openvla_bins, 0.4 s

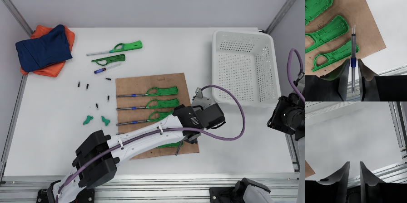R 399 70 721, 18 -7 98, 92 36 -15, 20. L 115 127 803, 12 9 99, 91 39 -15, 10. Camera 870, 1 -39 -92

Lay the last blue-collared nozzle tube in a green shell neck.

128 128 128 128 128 128 52 66 139 123 124 158 201 0
